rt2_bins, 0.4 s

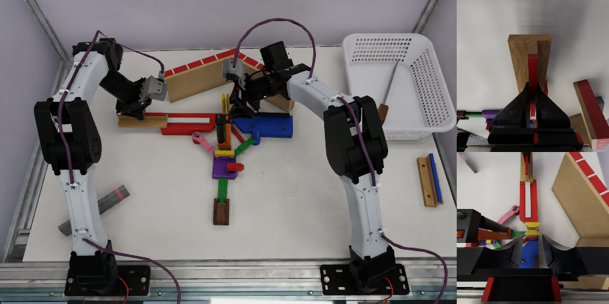R 448 7 84, 5 87 -49, 100 -4 2, 45. L 443 258 64, -1 -48 -87, 100 -4 1, 8. Camera -177 -14 929, 50 3 -87, 0 -100 -3

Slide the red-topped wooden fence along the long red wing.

0 127 130 121 128 130 128 129 128 128 128 128 128 128 255
